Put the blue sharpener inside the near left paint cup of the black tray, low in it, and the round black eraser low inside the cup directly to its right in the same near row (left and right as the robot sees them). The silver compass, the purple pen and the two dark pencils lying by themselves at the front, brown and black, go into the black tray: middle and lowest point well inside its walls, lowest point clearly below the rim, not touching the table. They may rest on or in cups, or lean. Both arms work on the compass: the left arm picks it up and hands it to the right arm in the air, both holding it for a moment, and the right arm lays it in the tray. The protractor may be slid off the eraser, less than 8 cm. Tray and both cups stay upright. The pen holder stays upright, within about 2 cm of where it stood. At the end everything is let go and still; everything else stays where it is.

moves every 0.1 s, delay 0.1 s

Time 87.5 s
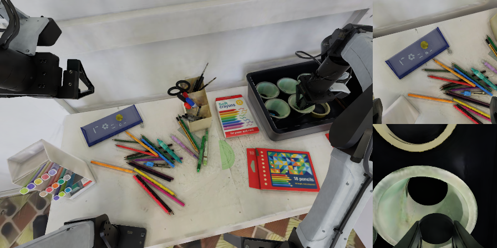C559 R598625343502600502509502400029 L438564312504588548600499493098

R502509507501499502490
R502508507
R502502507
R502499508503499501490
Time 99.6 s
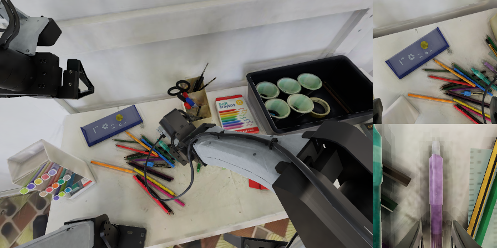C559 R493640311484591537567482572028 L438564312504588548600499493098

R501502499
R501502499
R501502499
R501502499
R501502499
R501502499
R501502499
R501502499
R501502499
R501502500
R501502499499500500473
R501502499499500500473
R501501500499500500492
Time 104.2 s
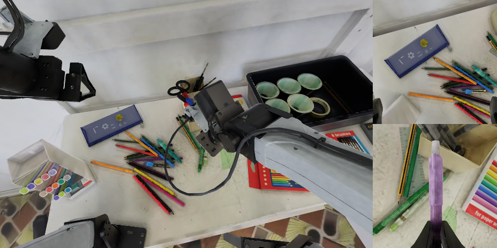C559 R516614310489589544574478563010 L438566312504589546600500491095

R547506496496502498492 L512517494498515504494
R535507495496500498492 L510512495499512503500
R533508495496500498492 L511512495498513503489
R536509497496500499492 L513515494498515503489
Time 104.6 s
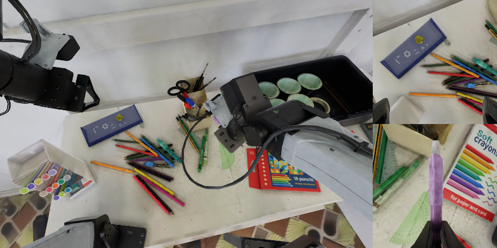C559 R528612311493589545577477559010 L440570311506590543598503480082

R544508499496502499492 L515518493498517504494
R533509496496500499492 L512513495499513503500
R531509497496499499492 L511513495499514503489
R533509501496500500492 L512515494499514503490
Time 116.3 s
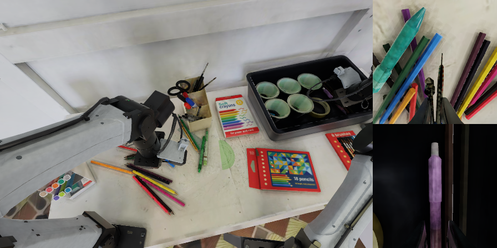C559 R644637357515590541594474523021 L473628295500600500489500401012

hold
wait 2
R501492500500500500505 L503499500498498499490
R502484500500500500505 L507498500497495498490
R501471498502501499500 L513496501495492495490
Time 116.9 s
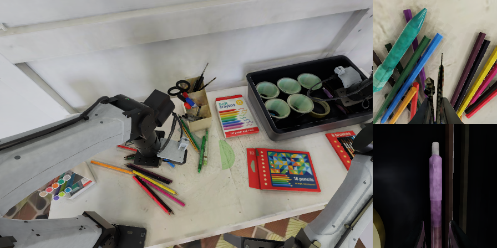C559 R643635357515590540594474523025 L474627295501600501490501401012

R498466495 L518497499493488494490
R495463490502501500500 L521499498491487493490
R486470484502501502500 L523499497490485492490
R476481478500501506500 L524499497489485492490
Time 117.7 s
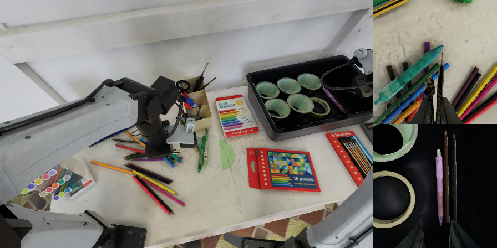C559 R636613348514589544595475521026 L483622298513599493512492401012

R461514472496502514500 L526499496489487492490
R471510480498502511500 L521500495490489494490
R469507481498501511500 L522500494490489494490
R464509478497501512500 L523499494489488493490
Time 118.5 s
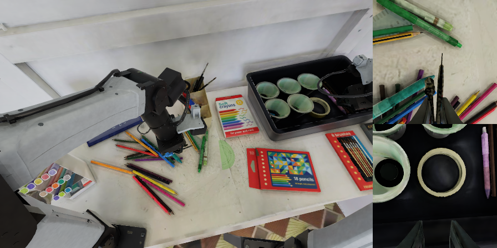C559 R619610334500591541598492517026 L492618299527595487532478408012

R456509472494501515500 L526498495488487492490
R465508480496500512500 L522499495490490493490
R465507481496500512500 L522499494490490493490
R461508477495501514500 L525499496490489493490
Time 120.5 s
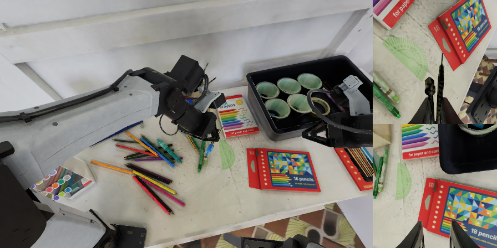C559 R572596299463586535593536512026 L519608303564576489561441447012

R459505473493501516500 L521504489485488494490
R463504477494501515500 L523502488483485492490
R468505480494501514500 L526499488481483491490
R478509488493501511500 L527495487479481491490
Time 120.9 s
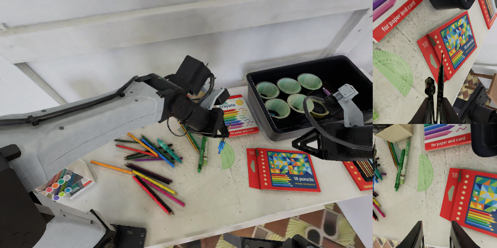C559 R562593291455582534589544510026 L527606305572569493561432459012

R486512493493500509500 L527492487479480491490
R491513496494500507500 L525490488479479490490
R492514496494500507500 L524491490479479491490
R492514496494500506500 L523500492481481494490
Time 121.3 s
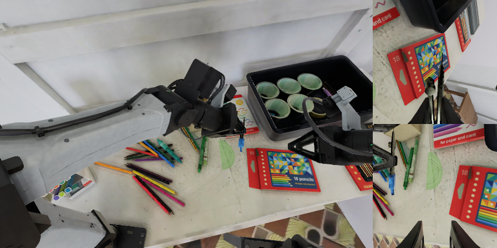C559 R559592290453581534588547510026 L537601305582558500556420479012

R493513496494499506500 L522508493483485497490
R495510498495499505500 L518514494486488499490
R497507500496499503500 L516519496488491501490
R498505499498499502500 L513524497490493502490
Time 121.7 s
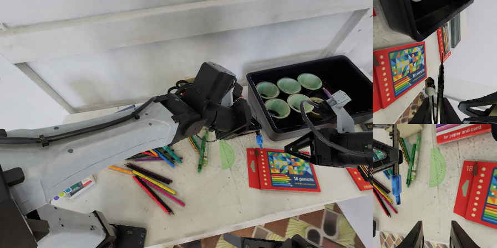C559 R558595289449580531586551508026 L545596304586550506551414496012

R499503499 L512525497492495503490
L510522497495497503490
L510521497496498503490
L511518498497499502490
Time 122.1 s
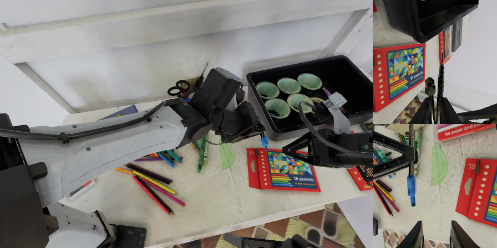C559 R557596289448580530585553507026 L548599304585552507551414503012

L511516498
L510513498
L509510498
L508508499
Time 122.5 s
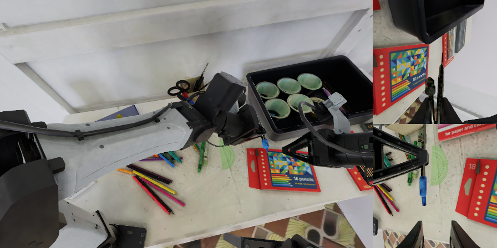C559 R557596289448580530585552508026 L549602304585553507553415505012

L507507499
L507507499
L506506498
L506507498
L505506498
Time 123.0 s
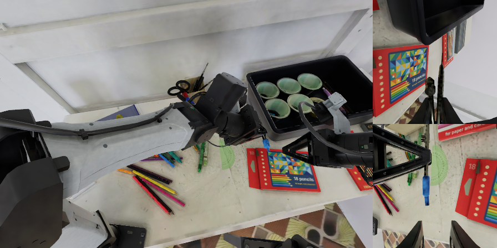C559 R557596289448580530585552508026 L550603304585553507552415505012

L503504499
hold
hold
hold
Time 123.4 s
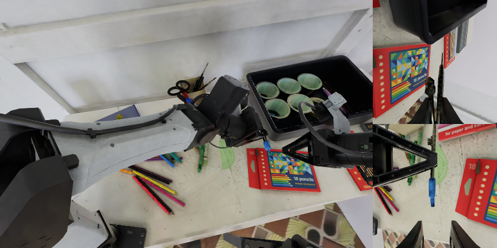C559 R557596289448580530585552508026 L551604304584553506553415506012

R495504503
R490508507
R487511509
R488511509
R490509507498503501500
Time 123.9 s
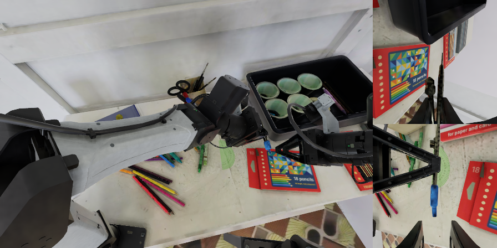C559 R554599291447580529585552510026 L551604304585553506553415505012

R492507506498503500500
R494506506499503500500
R495506505
R496506505
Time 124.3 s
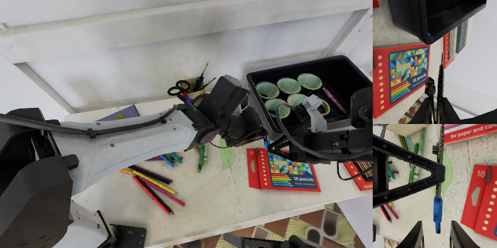C559 R552602292447579529584553509026 L551604304585553506553415505012

R496505505
R496505505
R498504503
R499503502
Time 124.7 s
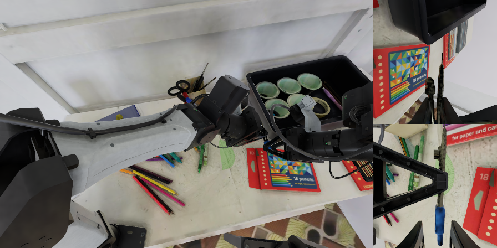C559 R550603294446579530584554508026 L551604304585553506553415505012

R501502502
R501501502
R501501502
R501501502
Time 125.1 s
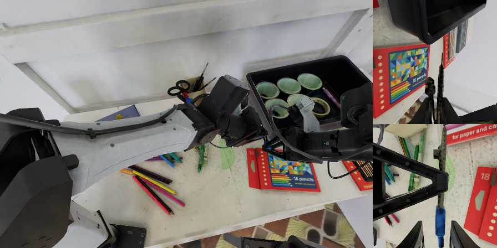C559 R550604294446579529584554507026 L551604304585553506553415505012

hold
hold
hold
hold
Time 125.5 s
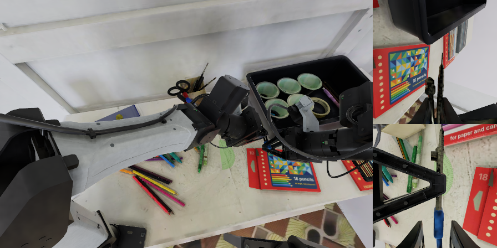C559 R550604294448580530585553507026 L551604304585553506553415505012

hold
R500499500500500500475
R500499500500499500475
R500499500500499500493
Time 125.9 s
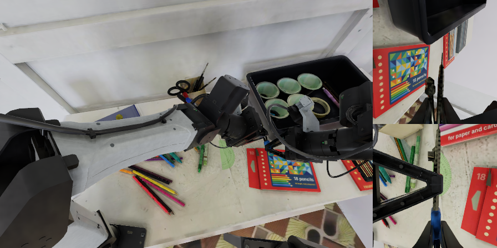C559 R550604294449581530585552506008 L551604304585553506553415505012

R499498500500499501494
R499498500501499501494
R499498500501499501494
R499498500
R499498501
R499498501
R499498501
R499498501
R499498501
R499498501
R499498501
R499498501
R499498501
R499498501
R499498501
R499498501
R499498501 L500500500500500500520
R499498501 L500500500500500500520
L500500500500500500514
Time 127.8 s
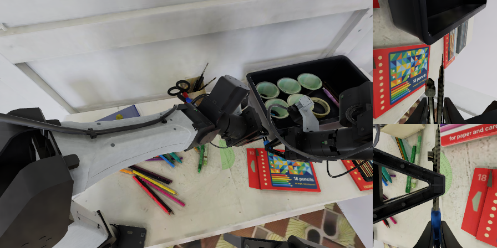C559 R550604294447579530584553508007 L551604304584553506553415506023

R503501500498502498494
R504502500498503497494
R504502500498503497494
R504502499498503497494
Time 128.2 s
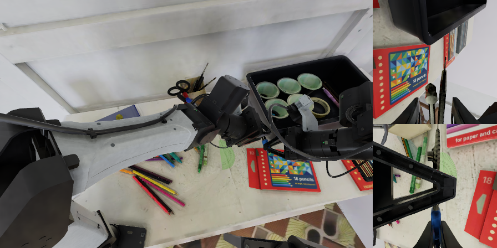C559 R549604294445578530583554510007 L551604304584553506553415506030

R503502499498502498494
R509504501 L494496499
R515507503 L488493499
R525509512501499495494 L478486498
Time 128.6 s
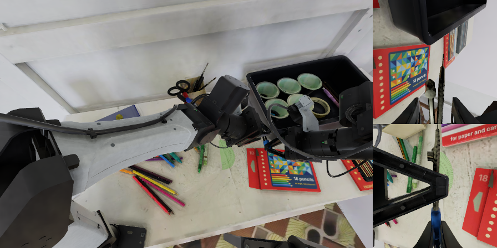C559 R550604295447580529584553507007 L551604304584553506553415506030

R534509519503497492494 L468478496
R536507522504496490494 L463476497
R538506524505495489494 L462481495
R539506526505495488494 L463488493
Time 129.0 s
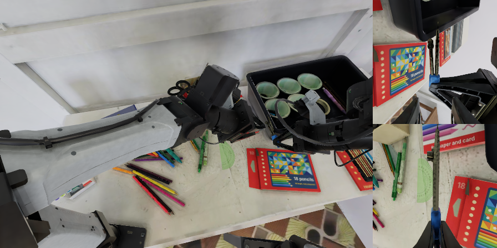C559 R559607300452583529587548509007 L544596304585552508552415506030

R541505528505495487494 L462489492
R530505518504496490494 L472493493
R531506518504496490494 L479496493
R535507521504496489494 L483501492
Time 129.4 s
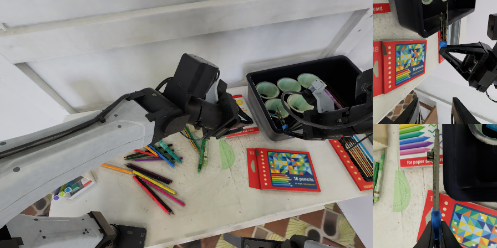C559 R568607308459586530591538514007 L535591304585552508552415506030

R541508526504496488494 L481502493
R531508517502497491494 L484502493
R532508516502497490494 L488504494
R535508520503496489494 L490507493
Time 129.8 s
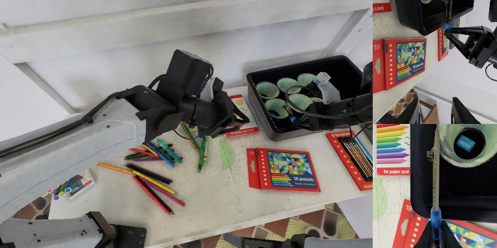C559 R577609315467589531594529518007 L533589303585552508552414505030

R542510525504496487494 L490509494
R532510516502497491494 L490509494
R533510515502497491494 L491508494
R536509518503497489494 L493505496
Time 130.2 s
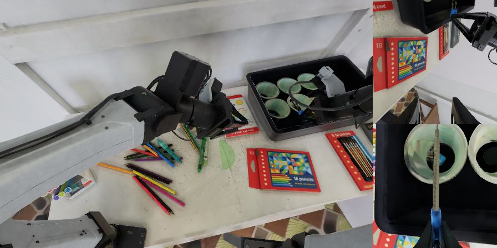C559 R586610322474591533596519522007 L531590303585552507552415506030

R543511523503496488494 L496502498
R532511514501497491494 L498501499
R534511514502497490494
R537510517502497489494
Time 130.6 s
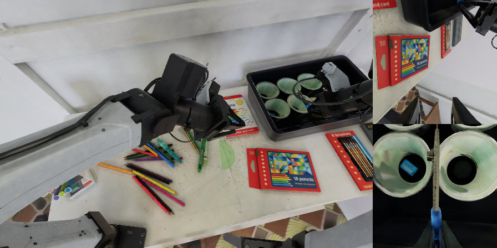C559 R595612329482592535596509526007 L530591302585553506552415505030

R544511523503497488494
R534512514501498491494
R534512513501497491494
R537509516502497489494
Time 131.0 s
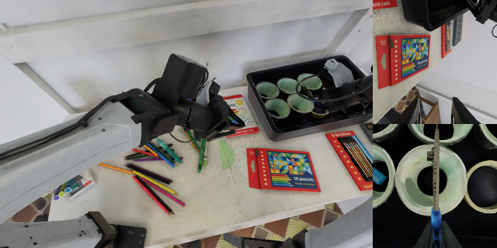C559 R604614336490592538596498529007 L530591302585553506553415505030

R544509522503496488494
R534510512501498491494
R535510512501497491494
R538508516501497489494
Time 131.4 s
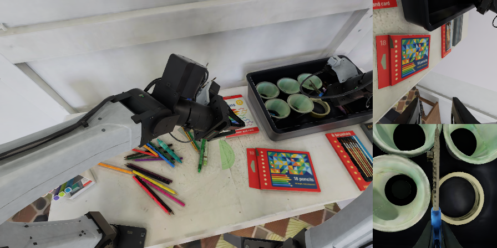C559 R613616343497591541594488532007 L530591302585553506553415505030

R545508521502497487494
R535510512501498491494
R536509511500498491494
R540506515501497490494
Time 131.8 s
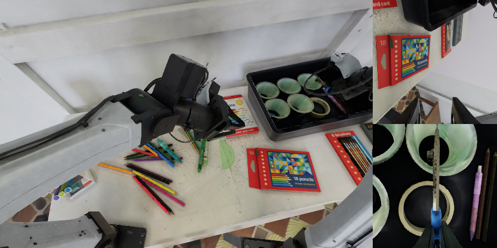C559 R622616350505590544591478535007 L530591302585553506553415505030

R545506519501497488494
R534510508499498492494
R529523505497498494494
R528532505497498495494
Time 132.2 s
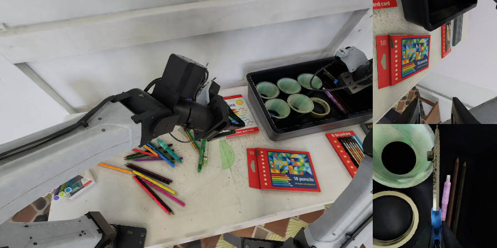C559 R632616358512587548587468537007 L530591302585553506553415505030

R528537507497499495494
R524533503497499496494
R519529500497500498494
R516523499
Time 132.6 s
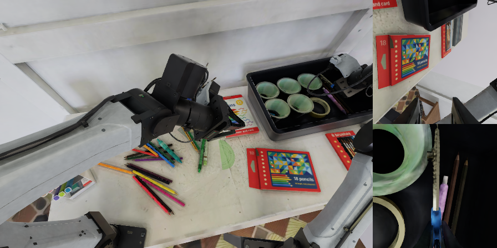C559 R636624361514588546585466540007 L530591302585553506553415505030

R513526497497501499494
R511528494496501500494
R510530493495501501494
R509530492495501501494
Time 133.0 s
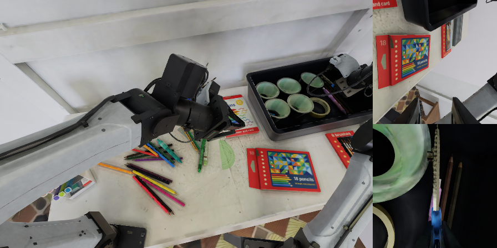C559 R638626363516587547585464539007 L530591302585553506553415505030

R508530493495500501494
R508526494496500501494
R509523496
R510521497
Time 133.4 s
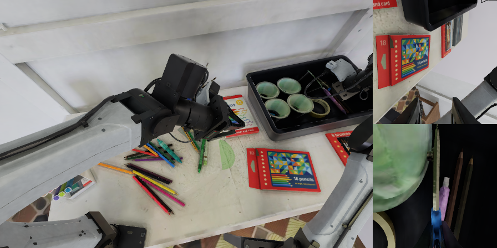C559 R638631362514588545585466540007 L530591302585553506553415505030

R509517496
R509513496
R509511495
R509511496
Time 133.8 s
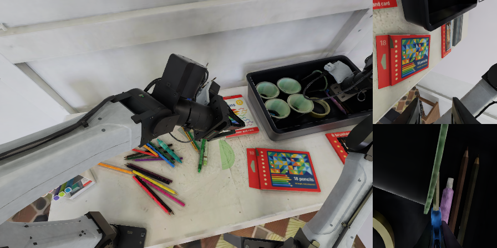C559 R638633363514589544585466541007 L530591302585553506553415505030

R509511495
R509511495
R508510495
R507506497
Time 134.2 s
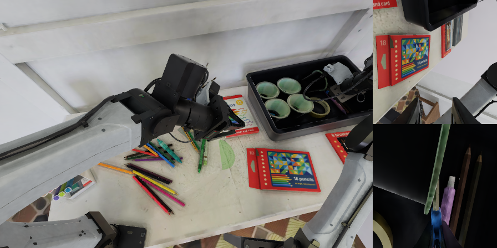C559 R639635362514589543585467541007 L530591302585553506553415505030

R503503498
hold
hold
hold
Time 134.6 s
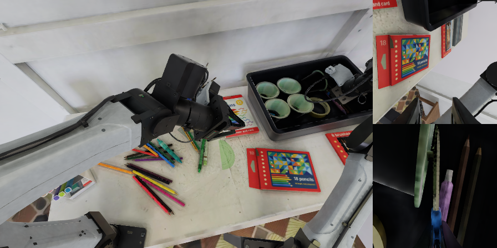C559 R641636361514589543585467541007 L530591302585553506553415505030

hold
R501500500500502499494
R502500499501504499494
R506500497501509498494
R507500494500514498494
R508496493500516498494
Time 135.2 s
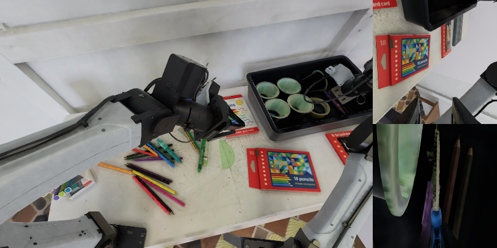C559 R643636363519587545585462536007 L530591302585553506553415505030

R508496491499515498494
R507494493500511498494
R507491496501507498494
R506492496501505500494
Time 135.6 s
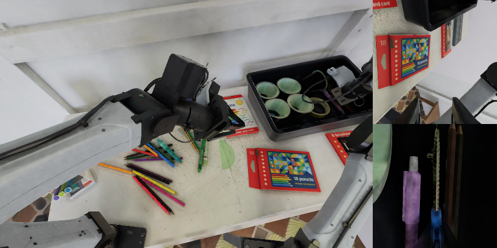C559 R647638361527587542588460526007 L530591302585553506553415505030

R504492497501503500494
R506493497501503500494
R508494497
R509494498
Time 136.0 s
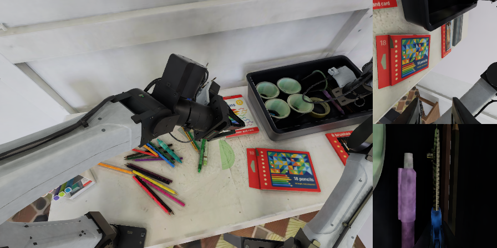C559 R648638361528587541588460525007 L530591302585553506553415505030

R507495498
R504498498
R501500498
hold
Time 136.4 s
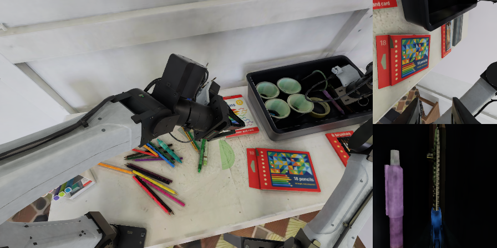C559 R649637361529586542588459524007 L530591302585553506553415505030

hold
hold
hold
hold
hold
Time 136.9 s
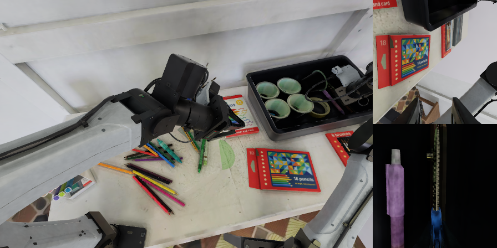C559 R649636361529586542588459524007 L530591302585553506553415505030

hold
hold
hold
hold
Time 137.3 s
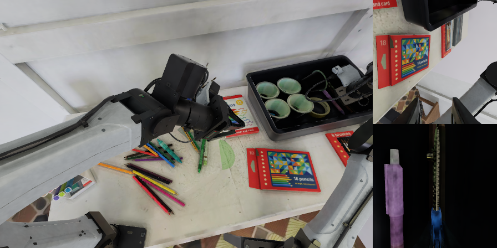C559 R649636360529586541589460523007 L530591302585553506553415505030

hold
R500500500500500500517
R501500500500500500517
R500500500500500500512
hold
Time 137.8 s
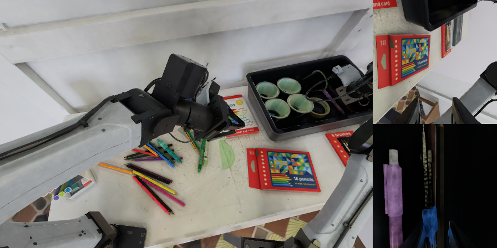C559 R650636361529586542589459523023 L530591302585553506553415505030

hold
hold
R500493500
R500484501
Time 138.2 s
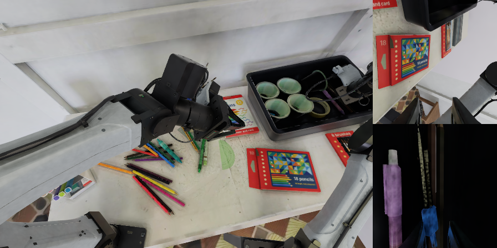C559 R650636360529586541589460523023 L530591302585553506553415505030

R497462501503500498500
R494443501506500496500
R486434500508499498500
R481421502511499499500
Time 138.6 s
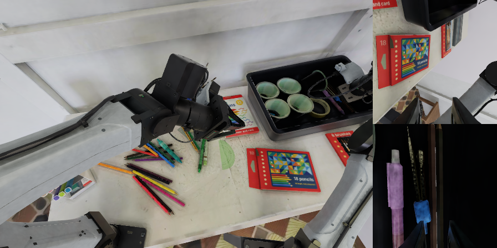C559 R649631360528587541589461523023 L530591302585553506553415505030

R475433510514497506516
R468454515516496513516
R464472521517494519523
R461475523518494522516
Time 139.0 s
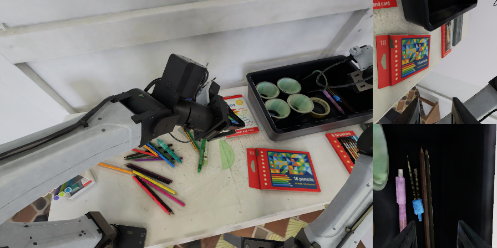C559 R645617361524584549591464518042 L530591302585553506553415505030

R460474525519493523523
R460474525520493523517
R460475525520493523523
R460480519517493523516
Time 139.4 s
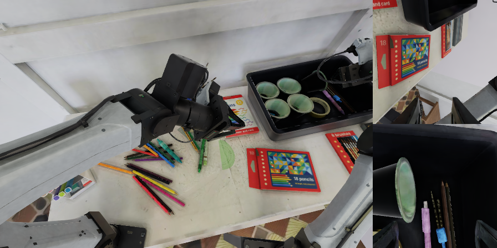C559 R637614368505577564597480516074 L530591302585553506553415505030

R465479513513494518507
R468478510510494514507
R471478509509495510507
R474478509508495507500
